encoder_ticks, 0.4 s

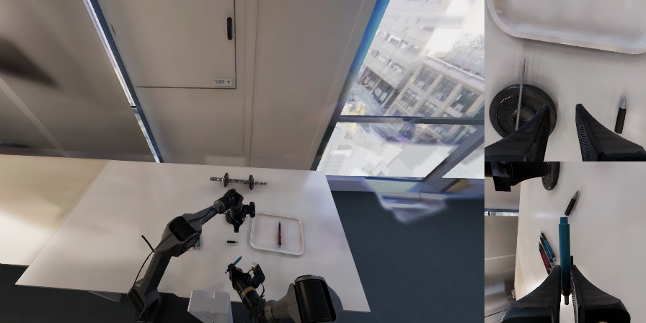R joints 97 99 -25 73 -53 63, 136 7 80, 71 51 -48, -33 -37 -87, 9. L joints -40 127 -102 -6 64 51, 357 -3 56, 3 -7 -100, -100 -5 -2, 27. Camera -100 -42 952, 71 4 -71, 6 -100 1
3156,3179,1763,2879,1440,2764,9,1596,3498,884,1982,2771,2626,27

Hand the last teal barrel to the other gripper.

3156,3179,1763,2879,1440,2764,0,1602,3377,1040,1881,2733,2543,28
